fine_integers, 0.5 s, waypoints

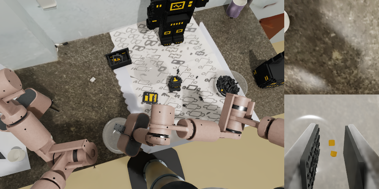R 312 135 64, 27 37 -89, 82 -58 1, 18. L 424 407 122, 0 -2 -100, 66 -75 1, 82. Camera 214 64 833, 29 -7 -96, -25 -97 0
31236,13466,6431,-25393,-13201,-6305,1836,42440,40708,12191,29226,11106,-87,8156

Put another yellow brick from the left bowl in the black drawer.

31831,14094,1954,-25342,-13459,-6047,1870,42430,40699,12175,29231,11102,-101,8156
